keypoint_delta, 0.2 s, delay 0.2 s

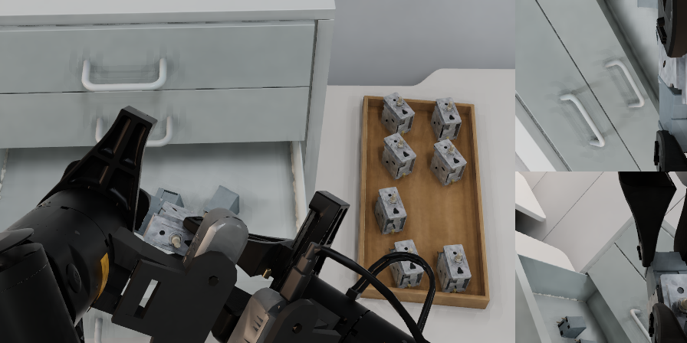R -39 475 289, -80 1 60, 44 -67 60, 22. L -95 455 311, 5 68 74, -45 67 -59, 19. Camera 765, 1 80 60, 100 -1 0

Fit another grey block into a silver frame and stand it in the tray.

R500500500509486512489516485 L498499492508486512491512490
